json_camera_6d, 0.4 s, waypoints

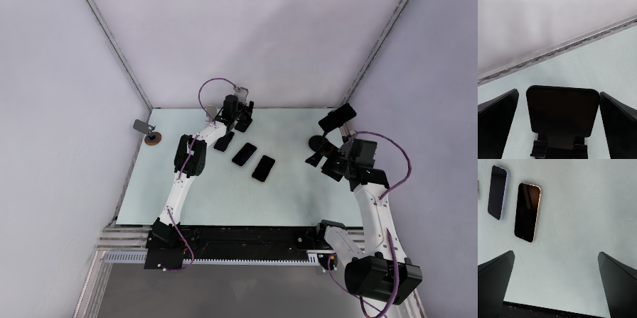R 309 25 761, -21 -25 95, 83 47 30, 86. L 29 -273 1035, 43 -60 67, 90 37 -24, 86. Camera 856, -2 -51 -86
{"right": {"position": [0.309, 0.025, 0.761], "rotation": [0.516, -0.850, -0.109, 0.832, 0.466, 0.302], "gripper": 0.086}, "left": {"position": [0.029, -0.273, 1.035], "rotation": [0.102, -0.707, -0.700, 0.897, 0.370, -0.243], "gripper": 0.086}}

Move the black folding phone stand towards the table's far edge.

{"right": {"position": [0.309, 0.025, 0.761], "rotation": [0.516, -0.850, -0.110, 0.832, 0.466, 0.303], "gripper": 0.086}, "left": {"position": [0.025, -0.272, 1.035], "rotation": [0.104, -0.712, -0.694, 0.905, 0.357, -0.231], "gripper": 0.086}}
